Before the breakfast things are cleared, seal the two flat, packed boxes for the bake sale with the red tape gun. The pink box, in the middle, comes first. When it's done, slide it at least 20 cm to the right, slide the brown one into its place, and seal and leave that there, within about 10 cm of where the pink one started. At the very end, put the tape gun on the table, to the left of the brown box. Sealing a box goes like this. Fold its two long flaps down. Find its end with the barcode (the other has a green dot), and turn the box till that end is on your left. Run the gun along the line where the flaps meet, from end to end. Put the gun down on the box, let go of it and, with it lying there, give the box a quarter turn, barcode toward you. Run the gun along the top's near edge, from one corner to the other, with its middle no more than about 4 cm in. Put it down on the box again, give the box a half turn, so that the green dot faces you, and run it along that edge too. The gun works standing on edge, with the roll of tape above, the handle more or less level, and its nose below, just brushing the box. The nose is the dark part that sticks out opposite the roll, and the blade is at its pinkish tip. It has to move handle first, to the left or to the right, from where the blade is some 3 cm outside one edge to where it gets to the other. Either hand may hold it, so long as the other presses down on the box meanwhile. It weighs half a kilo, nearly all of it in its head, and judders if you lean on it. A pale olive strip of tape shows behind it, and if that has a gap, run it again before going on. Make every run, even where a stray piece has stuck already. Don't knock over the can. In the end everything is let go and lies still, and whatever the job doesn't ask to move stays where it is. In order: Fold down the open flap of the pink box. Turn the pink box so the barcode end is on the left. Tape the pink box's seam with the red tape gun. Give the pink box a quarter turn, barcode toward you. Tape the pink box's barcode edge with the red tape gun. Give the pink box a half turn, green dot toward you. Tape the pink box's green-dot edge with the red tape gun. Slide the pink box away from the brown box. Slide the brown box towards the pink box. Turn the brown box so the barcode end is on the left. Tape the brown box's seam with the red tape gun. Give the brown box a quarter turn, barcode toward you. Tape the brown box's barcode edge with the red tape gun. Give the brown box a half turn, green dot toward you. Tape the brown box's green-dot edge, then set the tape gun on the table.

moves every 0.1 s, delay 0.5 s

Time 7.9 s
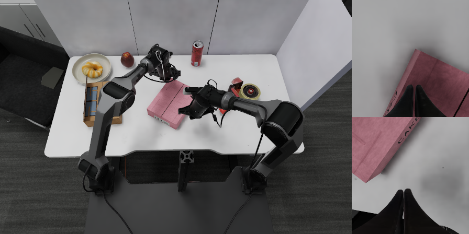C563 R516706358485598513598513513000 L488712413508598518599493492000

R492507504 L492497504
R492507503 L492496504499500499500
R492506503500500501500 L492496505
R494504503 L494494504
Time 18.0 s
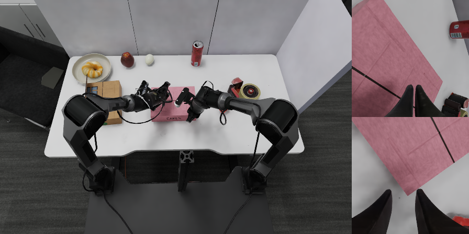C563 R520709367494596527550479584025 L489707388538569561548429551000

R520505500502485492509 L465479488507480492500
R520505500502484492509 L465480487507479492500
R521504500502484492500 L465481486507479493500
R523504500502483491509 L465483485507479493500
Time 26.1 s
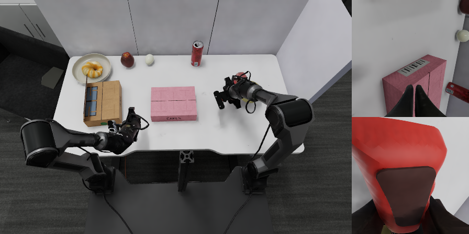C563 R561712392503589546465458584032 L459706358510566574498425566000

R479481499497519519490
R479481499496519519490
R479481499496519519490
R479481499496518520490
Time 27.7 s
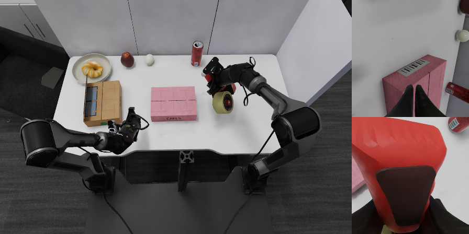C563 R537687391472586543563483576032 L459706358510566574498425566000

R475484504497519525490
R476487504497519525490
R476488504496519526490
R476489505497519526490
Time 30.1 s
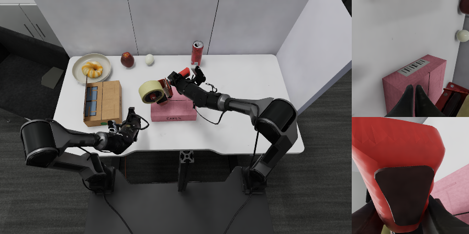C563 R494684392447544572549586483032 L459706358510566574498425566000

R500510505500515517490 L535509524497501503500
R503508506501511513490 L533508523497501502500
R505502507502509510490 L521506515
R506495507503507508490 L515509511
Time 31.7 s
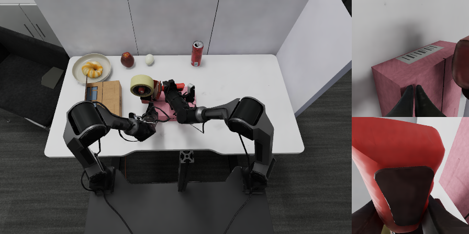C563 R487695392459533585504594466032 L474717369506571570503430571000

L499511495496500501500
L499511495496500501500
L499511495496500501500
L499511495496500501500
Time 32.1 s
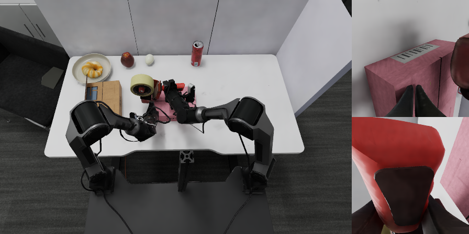C563 R487694392459532585504594466032 L475717371507569572502427569000

L499511495496500501500
L499511495496500501500
L499511495496500501500
L499511495496500501500
L499511495496500501500
L499511495496500501500
L499511495496500501500
R501507499 L499511495496500501500
R501513499499499500490 L499511495496500501500
R501518499 L499511495496500501500
R500519499 L499511495496500501500
R500517500 L499511495496500501500
R500514500 L499511495496500501500
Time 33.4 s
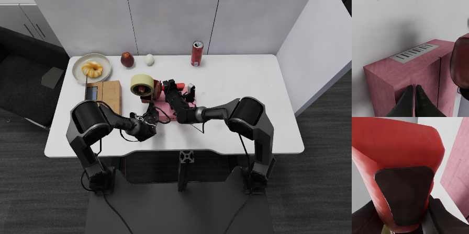C563 R487695392459532585504594466032 L475717371507568573502427568000

R506509501 L499511495496500501500
R512508500 L499511495496500501500
R521508500 L499511495496500501500
R528508501500499497490 L499511495496500501500
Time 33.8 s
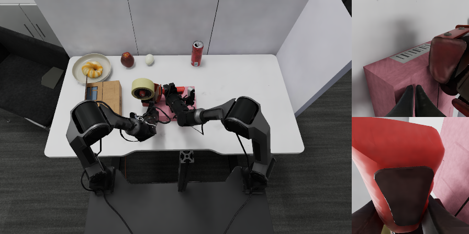C563 R487701391459534584504593464032 L475717371507568573502427568000

R536508502500499496490 L499511495496500501500
R539508502500499496490 L499511495496500501500
R541508501499499496490 L499511495496500501500
R541508500499499496490 L499511495496500501500
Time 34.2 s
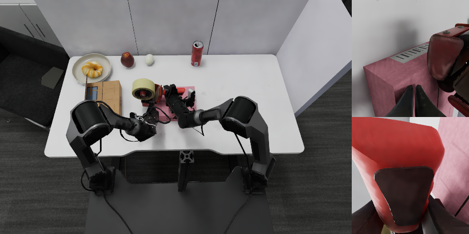C563 R488702391458531585500594465032 L475717371507568573502427568000

R540508500499499496490 L499511495496500501500
R540507499500499496490 L499511495496500501500
R540507499500499495490 L499511495496500501500
R540508499500499496490 L499511495496500501500
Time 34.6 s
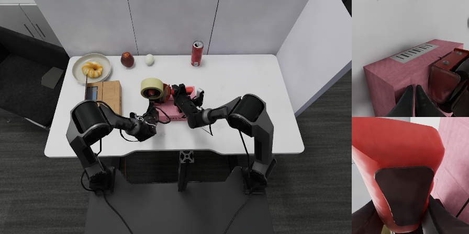C563 R498702393458531585500594466032 L475717371507568573502427568000

R540508499499499496490 L499511495496500501500
R540508498499499496490 L499511495496500501500
R540508498499499496490 L499511495496500501500
R540508498499499496490 L499511495496500501500
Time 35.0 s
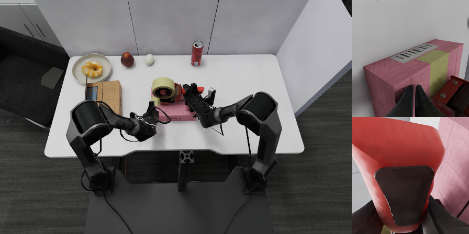C563 R510702393458531585500594466032 L475717371507568573502427568000

R540508497499499496490 L499511495496500501500
R540508497499499496490 L499511495496500501500
R540508496498500497490 L499511495496500501500
R539508496498500497490 L499511495496500501500
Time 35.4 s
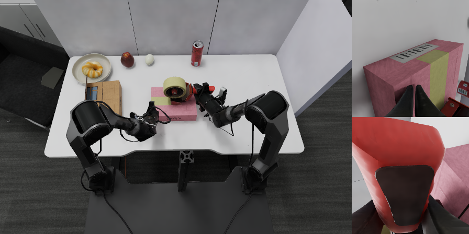C563 R523702394458531585500594466032 L475717371507568573502427568000

R538508496498500497490 L499511495496500501500
R537508496498499497490 L499511495496500501500
R533508496498499497490 L499511495496500501500
R529507495 L499511495496500501500
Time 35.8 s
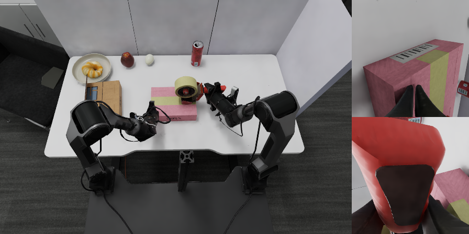C563 R535702395458531585501594467032 L475717371507568573502427568000

R522498495 L499511495496500501500
R518490495 L499511495496500501500
R513481496 L499511495496500501500
R509474497 L499511495496500501500
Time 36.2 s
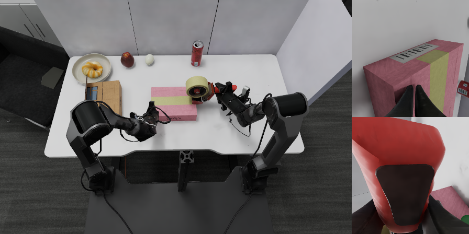C563 R547702396458531585502594466032 L475717371507568573502427568000

R506481499 L499511495496500501500
R505490500 L499511495496500501500
R504498501 L499511495496500501500
R504500501 L499511495496500501500
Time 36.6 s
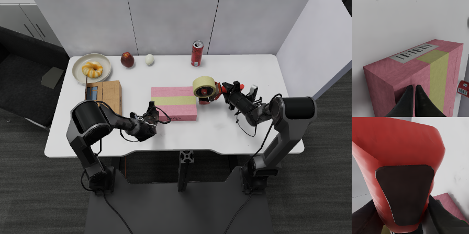C563 R554700395458533585505594466032 L475717371507568573502427568000

R504500501 L498511495496500501500
R504499501 L498511495496499501500
R503499501 L499511495496499501500
R502499501 L498511495496500501500
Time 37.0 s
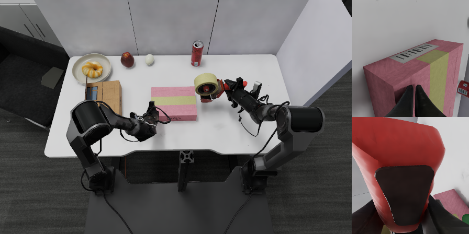C563 R555694395457533584505594466032 L475717371507568573502427568000

L499511495496500501500
L499511495496500501500
L499511495496500501500
L499511495496500501500
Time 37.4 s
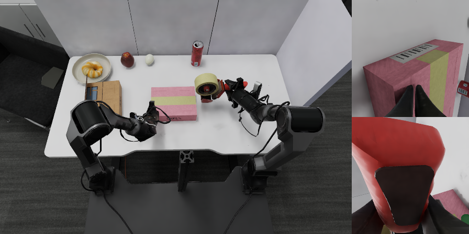C563 R555694395457534584505593465032 L475717371507568573502427568000

L499511494496500501500
R498494499503499493490 L498506495496499501500
R495488497505496486490 L498502495496499501500
R491485496506494480490 L499496495496500501500
R488485495506493477490 L499490495497500500500
R486486495506492476490 L500483497
R487487495506492476490 L501477500
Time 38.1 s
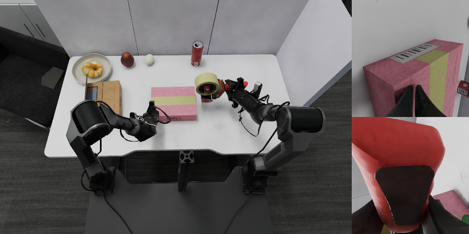C563 R556694395458534584505594465032 L475717371507568573502427568000

R487487495505492476490 L503475508500501496500
R486488495504492476490 L505477515500503494500
R485488494504491476490 L505481522500505492500
R485488494504491476490 L506483526501506492500
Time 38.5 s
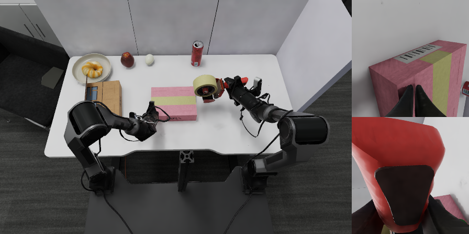C563 R554689394460536584526593472032 L474717370506571570504430571000

R485489494503490476490 L506484528501508492500
R485489493503490476490 L505484529501509492500
R485490493503489476490 L504485528500509492500
R485491492503488476490 L503485526499509492500
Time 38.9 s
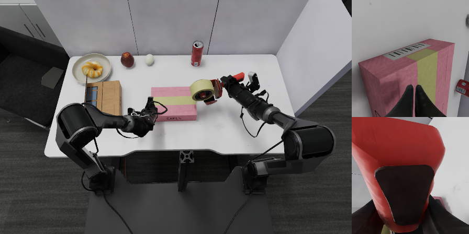C563 R550685392462541583551584481032 L474711372509572569502431572000

R486492492503488476490 L502485525499509492500
R486493492503487476490 L502485524498509493500
R486493492503486475490 L502485523497509494500
R486494493503485475490 L502486523496509495500
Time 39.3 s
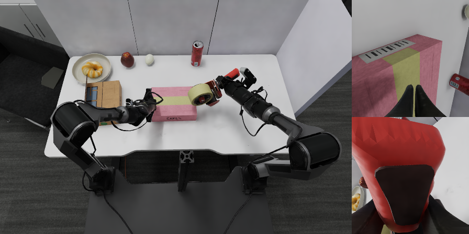C563 R545681390464547580572569491032 L474708381519572567503432573000

R486495493503485475490 L503487522496509496500
R486496492503484475490 L503487521495509496500
R486499492502484476490 L502488519494508497500
R486500493502484476490 L501488518494508497500
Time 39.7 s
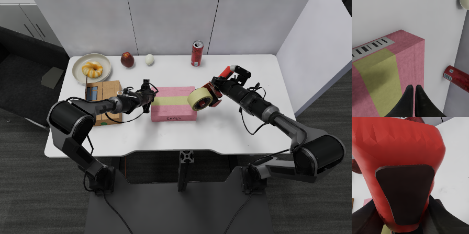C563 R541678387465553577585552503032 L474705389531572563504433574000

R486502493502483476490 L501489517494508497500
R486505493501483475490 L501490516493508498500
R486508494501482474490 L501491514493507498500
R486510494501482475490 L500493513493507499500
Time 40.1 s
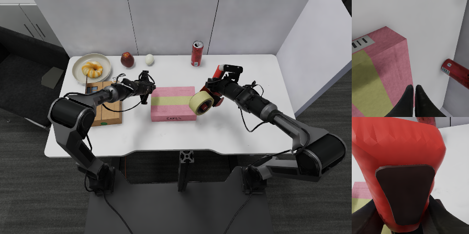C563 R536675385466559573593531519032 L474702397540573555508437578000

R486511494501482475490 L499494511493507499500
R486512494501481475490 L499495511493507499500
R486513494501481474490 L499496510493507500500
R487514494501481474490 L499497510492506501500
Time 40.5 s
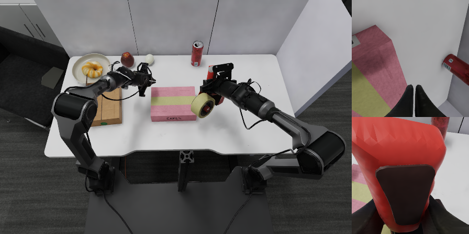C563 R531674383466563569593511535032 L474699402547576545513444581000

R487516495501481474490 L499498509492506501500
R488517496501480473490 L498499508492506501500
R488518496502479473490 L498501507492506502500
R488518497502479472490 L499502506492505502500
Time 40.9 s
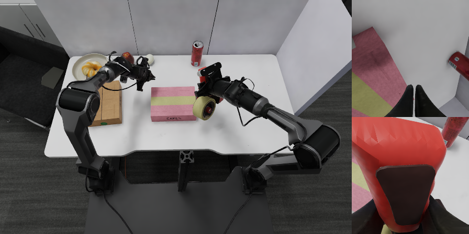C563 R525675381467569564586493551032 L473699406550579535520451585000

R489518497503479472490 L499504505492505503500
R489518498503479472490 L498506504492504503500
R490518499503479472490 L497507503493504503500
R491519499503478472490 L497508502493503504500
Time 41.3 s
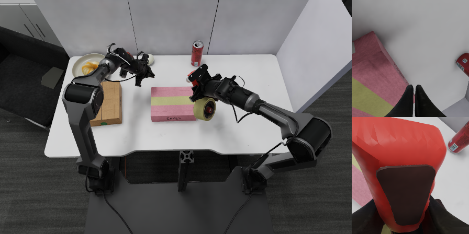C563 R519678379469575559572478566032 L472700410550583523526459587000

R491519500504478472490 L498507501494502504500
R491519500504477472490 L498505501495502503500
R491519500504477472490 L500501501497501502500
R492518500504477472490 L501498501
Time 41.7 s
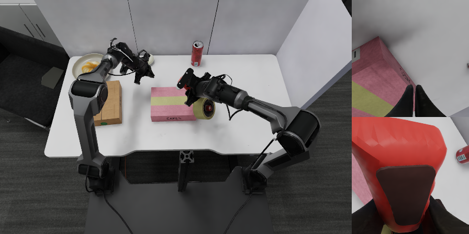C563 R513681378473580554553465578032 L472703411548587512533469589000

R492518500504477471490 L502495501
R493518500504477471490 L502494501
R493519500504476471490 L502494501
R494518500504476472490 L502494501
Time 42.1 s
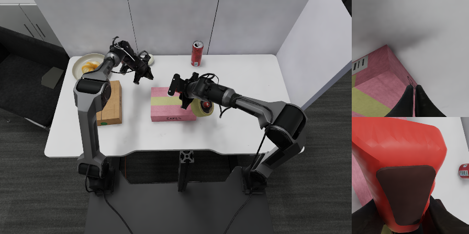C563 R506686378477583551529456585032 L470707412544590504537477590000

R494519500504476472490 L502495501
R494518500504476472490 L502496500
R495519499505476471490 L501497500
R495519499505476471490 L501498500
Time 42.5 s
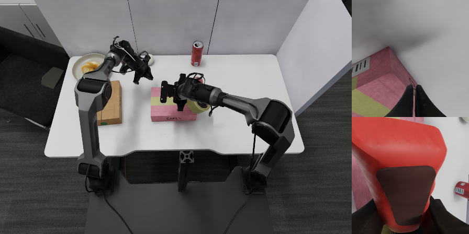C563 R499690378482585549502451587032 L470708412543590503537479590000

R496519499505476471490 L502498500
R496519499504476472490 L501498500
R498519499504477472490 L501498500
R500518499504479474490 L501498500
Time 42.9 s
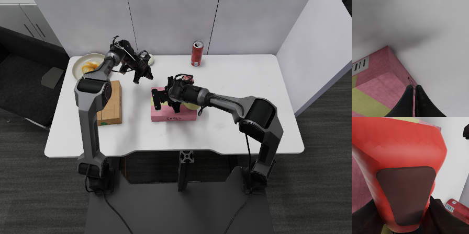C563 R493695377486587547475451584032 L470707412544590504537479590000

R504515499504482476490
R508514500504487480490
R512512502503491483490
R514511503503493485490
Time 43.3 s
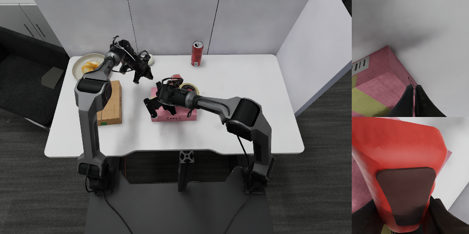C563 R486701376490588546450456574032 L470707412544590504537479591000

R514510503503493486490
R514509503504493487490
R514510503504493486490
R514510503504494487490
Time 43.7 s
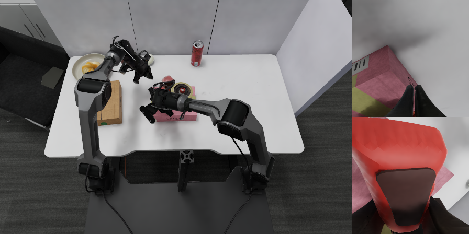C563 R482706375493589546435461565032 L470707412544590504537478590000

R513508502503494487490
R513506502503494488490
R513504502503494488490
R513503502503494488490
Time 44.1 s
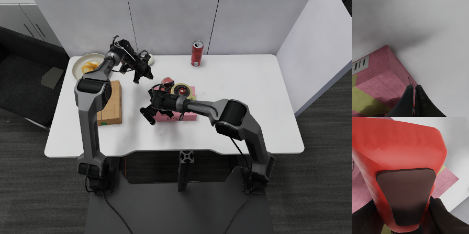C563 R482708375495589546433463565032 L470707412544590504537478590000

R513503502503494488490
R513503502503494488490
R512502501503496490490
R510502500502498492490
